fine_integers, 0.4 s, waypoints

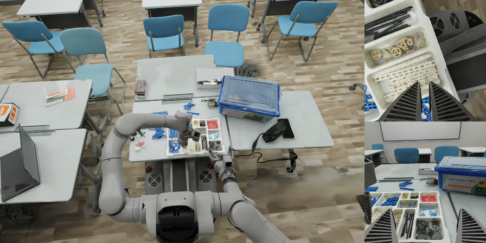R 362 -249 158, 93 2 -37, 2 -100 -3, 119. L 441 -50 47, -1 0 -100, -93 36 0, 15. Camera -129 -33 1271, 53 -1 -85, -5 -100 -3
36249,-24855,15822,-25733,14,-17485,11883,44076,-5038,4711,17692,-25858,2,1486

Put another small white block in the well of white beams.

36249,-24855,15822,-25733,14,-17485,11883,45816,10346,5170,20620,-23573,-99,1611
